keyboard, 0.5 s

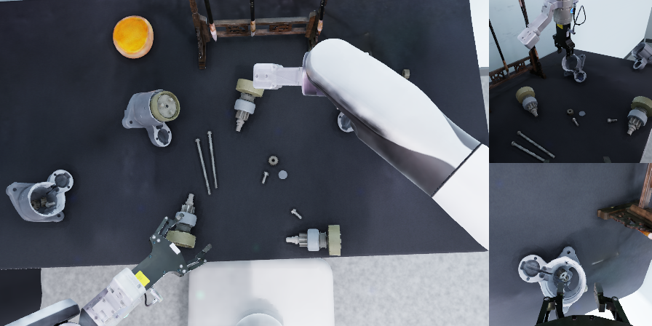R 163 737 284, 24 92 33, 5 -35 94, 40. L -129 731 -12, 65 42 63, 68 6 -73, 69. Camera 868, -4 99 16, 100 4 0

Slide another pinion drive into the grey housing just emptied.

R> d3 r23 s6 k6 e7 j15 z2 L> a30 f26 s29 k2 q17 l1
